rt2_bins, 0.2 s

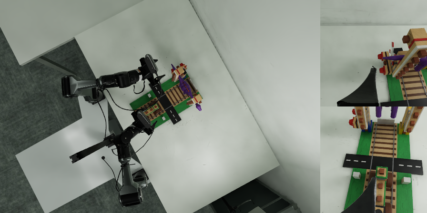R 245 12 237, 71 16 -68, 20 -98 -2, 80. L 402 201 325, 78 -2 -62, -3 -100 -1, 77. Camera 294 -5 1331, 2 4 -100, 88 -47 0

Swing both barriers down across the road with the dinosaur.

0 147 123 139 129 123 124 50 144 111 130 128 122 133 54
